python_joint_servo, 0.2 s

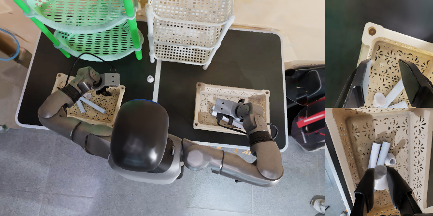R joints 73 -90 -65 -23 23 8 58, 176 -281 140, 18 22 -96, 98 -15 14, 16. L joints -45 82 -48 -10 -22 32 -62, 237 205 85, 2 -30 -95, -98 -17 3, 39. Camera -27 -35 920, 24 1 -97, 10 -99 2
right.servo_j([1.272, -1.576, -1.141, -0.403, 0.409, 0.143, 1.008])
right.gripper.move(0.016)
left.servo_j([-0.794, 1.432, -0.837, -0.176, -0.382, 0.555, -1.075])
left.gripper.move(0.039)

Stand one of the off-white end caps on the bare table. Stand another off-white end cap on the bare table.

right.servo_j([1.248, -1.376, -1.072, -0.531, 0.661, 0.150, 0.868])
right.gripper.move(0.000)
left.servo_j([-0.657, 1.592, -0.868, -0.028, -0.226, -0.043, -1.136])
left.gripper.move(0.040)
